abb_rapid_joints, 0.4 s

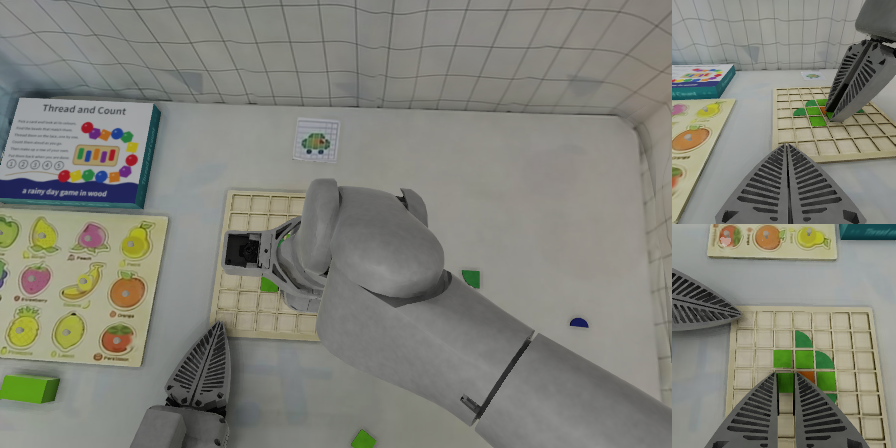R joints 6 -7 -112 -61 54 -41 46, 564 68 27, 1 26 -97, 100 -6 0, 20. L joints 116 18 7 -136 -18 41 13, 491 167 19, 86 -12 -50, -14 -99 0, 0. Camera 480 -10 683, 24 2 -97, 0 -100 -2
T_ROB_R: MoveAbsJ [5.9,-6.8,-112.5,-60.5,54.0,-41.3,46.3], vmax, fine, tool0;
T_ROB_R: g_MoveTo 19.7;
T_ROB_L: MoveAbsJ [116.3,17.6,7.3,-136.3,-17.6,40.6,12.9], vmax, fine, tool0;
T_ROB_L: g_MoveTo 0.0;

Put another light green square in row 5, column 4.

T_ROB_R: MoveAbsJ [5.8,-7.0,-112.4,-60.7,54.0,-41.2,46.1], vmax, fine, tool0;
T_ROB_R: g_MoveTo 18.6;
T_ROB_L: MoveAbsJ [116.2,17.6,7.3,-136.3,-17.8,41.3,12.9], vmax, fine, tool0;
